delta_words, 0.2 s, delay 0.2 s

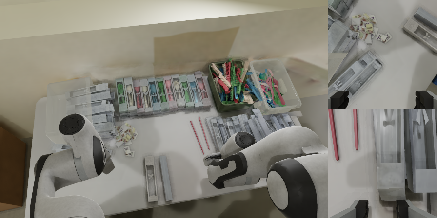R 292 1020 273, -1 100 1, 99 0 17, 32. L -232 849 252, 0 100 1, 68 0 -73, 77. Camera 1062, 2 88 47, 100 -2 0

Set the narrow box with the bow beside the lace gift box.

R right 1 down 4 away 5 cw 1 open 1 L tipaway 0 open 1
